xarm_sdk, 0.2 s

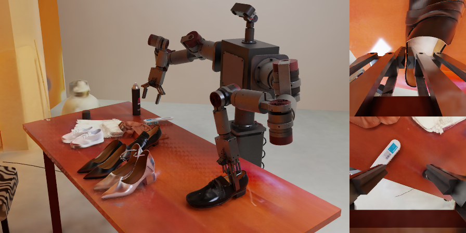R 309 -475 115, 28 -2 -96, 63 -75 20, 82. L 259 490 64, -18 16 -97, 21 -96 -20, 4. Camera 942 1676 840, -32 -88 -34, -94 34 0
right.set_servo_cartesian([308.6, -474.8, 115.5, 168.1, -11.4, 42.4])
right.set_gripper_position(845)
left.set_servo_cartesian([259.3, 490.2, 64.4, -168.3, 7.7, 13.9])
left.set_gripper_position(46)

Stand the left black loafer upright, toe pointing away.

right.set_servo_cartesian([308.3, -472.9, 114.4, 168.2, -11.4, 42.5])
left.set_servo_cartesian([258.3, 490.0, 60.9, -168.4, 7.8, 13.8])
left.set_gripper_position(349)
